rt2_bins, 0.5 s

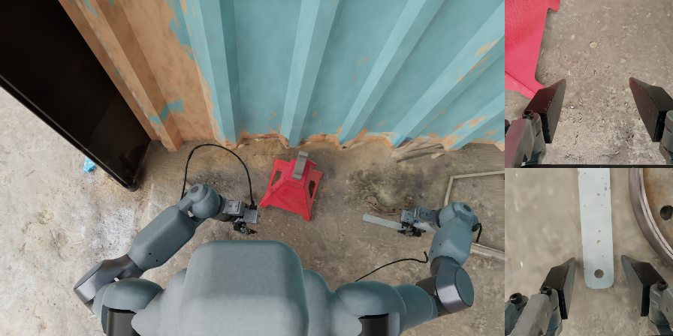R 297 -570 13, 7 24 -97, 97 -26 0, 42. L 273 -19 165, -8 -54 -84, -99 14 0, 55. Camera 46 -10 1537, 30 1 -95, 1 -100 0

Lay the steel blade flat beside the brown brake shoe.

0 125 128 160 128 128 129 145 128 128 128 128 128 128 114
